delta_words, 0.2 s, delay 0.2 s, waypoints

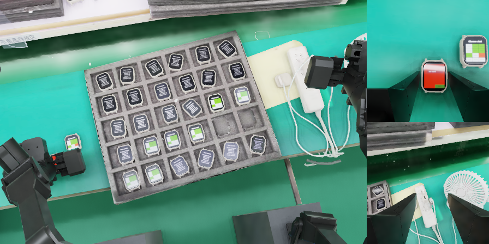R 343 740 327, 11 65 75, 99 -1 -13, 43. L -343 991 150, -11 92 37, 96 1 27, 42. Camera 1012, 0 97 26, 100 0 0

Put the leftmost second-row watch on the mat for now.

R up 1 tipaway 0 open 1 L up 19 tipaway 0 open 3
